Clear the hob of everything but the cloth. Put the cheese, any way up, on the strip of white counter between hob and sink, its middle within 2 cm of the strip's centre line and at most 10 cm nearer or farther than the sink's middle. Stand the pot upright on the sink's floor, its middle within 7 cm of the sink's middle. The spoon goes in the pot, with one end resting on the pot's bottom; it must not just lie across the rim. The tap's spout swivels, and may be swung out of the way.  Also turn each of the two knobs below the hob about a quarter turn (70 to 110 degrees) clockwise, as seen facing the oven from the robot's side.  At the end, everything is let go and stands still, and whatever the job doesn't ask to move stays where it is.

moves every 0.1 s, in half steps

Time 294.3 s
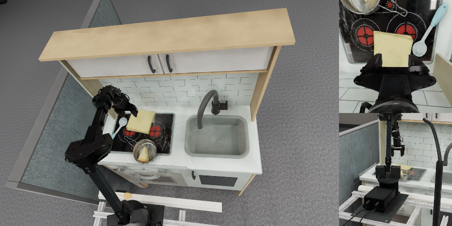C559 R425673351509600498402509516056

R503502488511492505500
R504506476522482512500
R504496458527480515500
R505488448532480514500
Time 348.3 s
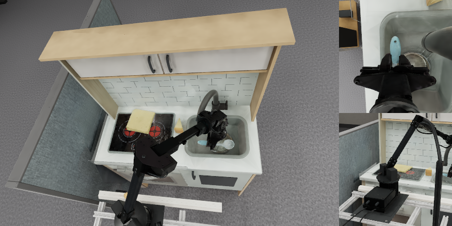C559 R503687319476596486509517598017

R496532534515506516490
R487536542521506522490
R493528527515504516490
R497528520513504516490
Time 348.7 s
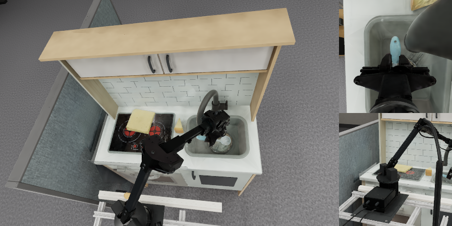C559 R501691326466594496510507599017

R498528526518506517490
R500528518513506514490
R500528506506504508490
R502526500
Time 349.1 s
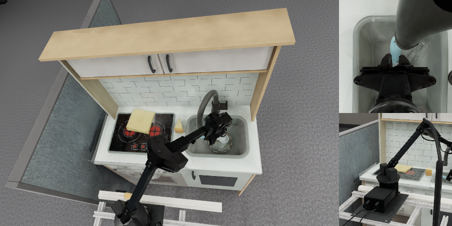C559 R500695328460591503510502599017

R498526500
R500524498
R499522498
R498522500
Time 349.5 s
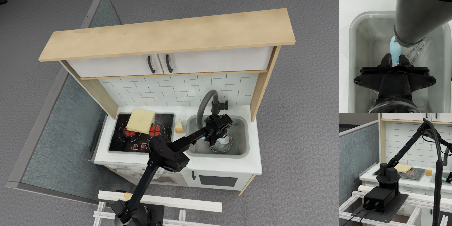C559 R501697329460592503510501599017

R496522499
R497524497
R497520497
R496514499501502504514
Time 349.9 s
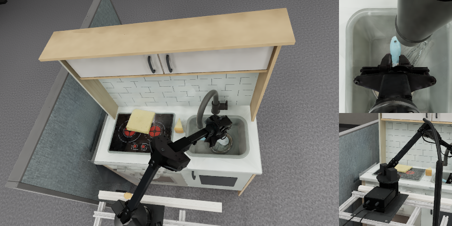C559 R500699328460592503510501599018

R499510498501504502510
R498508500501504502508
R498510500
R498508500
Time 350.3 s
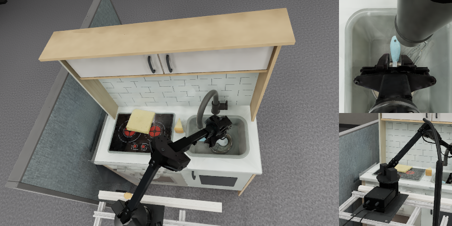C559 R500700329460591504511501599026

R499506498
R500504498
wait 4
R500482498
R499464498498500501500
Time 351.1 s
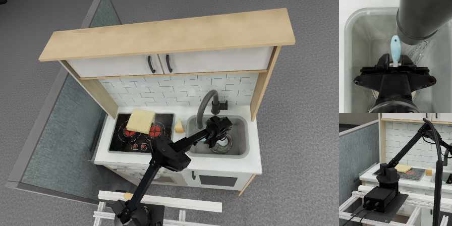C559 R500700328458591504512501599026

R505438495498500501529
R513418497500500498529
R525414490501502496517
R531418483
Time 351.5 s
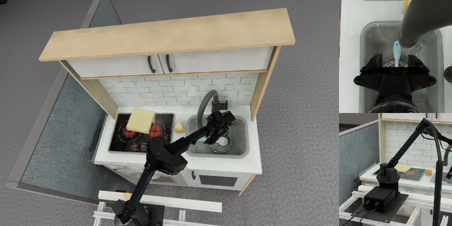C559 R501687327456590504512501599055

R544430472
R553442460
R546462466
R529482476
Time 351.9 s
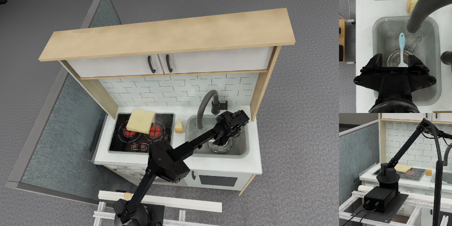C559 R509679322457590506514501599055

R516490485
R513492489
R516490485
R514492485
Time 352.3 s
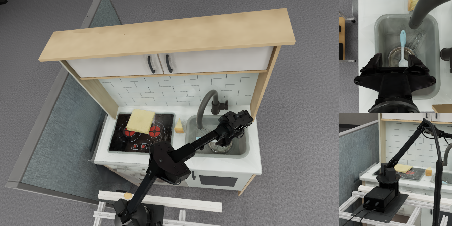C559 R511677321458590506514500599055

R509496488
R503498495
R501498494
R501498496
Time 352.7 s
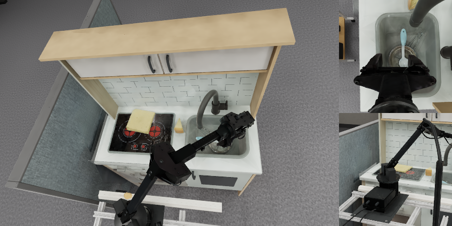C559 R512677320458590507514499599055

R501498494
hold
hold
hold
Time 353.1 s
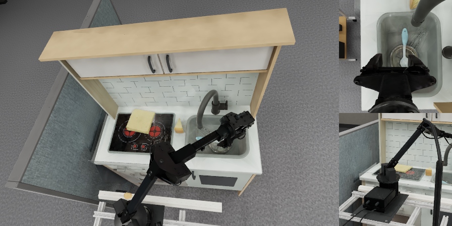C559 R512677319458591505514501599055

hold
hold
hold
hold
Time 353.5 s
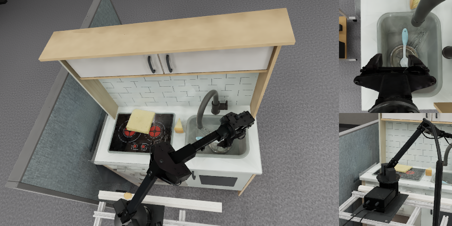C559 R512677319458591505513501599055

hold
hold
hold
hold
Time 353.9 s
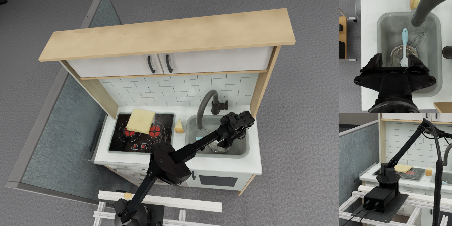C559 R512677319458591505513501599055

hold
hold
hold
hold
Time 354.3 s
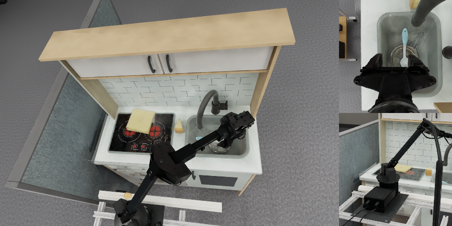C559 R512677319458591505513501599055

done
